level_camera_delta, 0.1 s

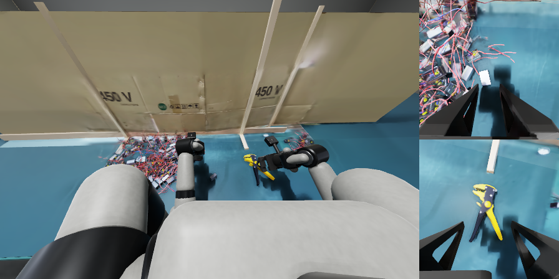R 281 515 348, -14 86 48, 96 0 28, 90. L -88 553 412, -6 88 47, 100 2 9, 40. Base. Camera 616, 0 71 70, 100 0 0

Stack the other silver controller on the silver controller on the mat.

R501500500500500500501 L498503503500497499502 B500500500
